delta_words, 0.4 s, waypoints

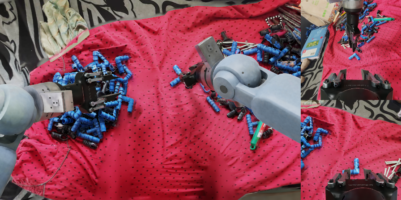R 96 1052 469, -28 86 42, 83 0 56, 32. L -80 934 380, 64 64 42, 11 47 -88, 37. Camera 1107, 0 94 34, 100 0 0

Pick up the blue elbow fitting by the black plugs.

R up 1 close 1 L right 10 up 2 away 6 cw 7 tipleft 5 close 1
